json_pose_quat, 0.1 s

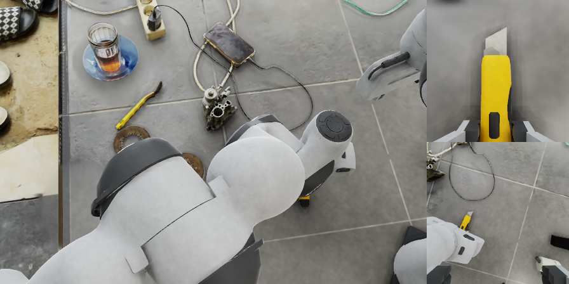R 325 -308 324, 0 0 -100, 22 -97 0, 78. L 277 -174 19, 0 0 -100, -21 -98 0, 25. Camera 4 106 994, 38 -7 -92, -19 -98 0
{"right": {"position": [0.325, -0.308, 0.324], "rotation": [0.001, 0.994, 0.113, 0.002], "gripper": 0.078}, "left": {"position": [0.277, -0.174, 0.019], "rotation": [0.002, -0.995, 0.103, -0.001], "gripper": 0.025}}

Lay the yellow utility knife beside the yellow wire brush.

{"left": {"position": [0.285, -0.163, 0.054], "rotation": [0.002, -0.995, 0.103, -0.002], "gripper": 0.000}}
